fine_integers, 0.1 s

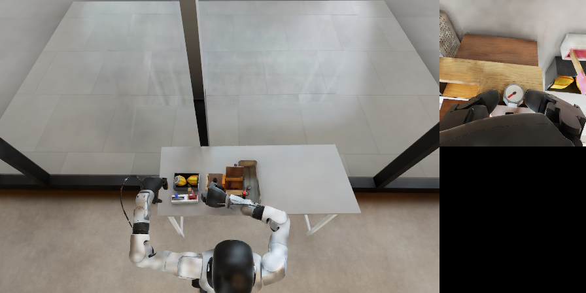R 331 79 129, 63 1 -78, -10 99 -7, 31, tips -21 79 124, -19 118 116, -53 60 56. L 295 307 169, -5 -18 -98, 98 -22 -1, 48, tips 4 54 129, 5 110 133, 42 40 59. Camera -97 22 1204, 53 4 -85, 5 -100 -1
33140,7930,12923,-1591,24546,-432,3073,-2067,7930,12414,-1917,11781,11621,-5333,5990,5637,29527,30673,16859,23630,18894,-2247,4776,443,5388,12890,474,11042,13312,4230,4033,5854

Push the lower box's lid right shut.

32080,7902,14976,-1375,24662,-363,3869,-2069,7920,12417,-1913,11767,11618,-5332,5990,5635,29524,30682,16842,23624,18896,-2262,5400,432,5445,12888,457,10973,13303,4230,4034,5844
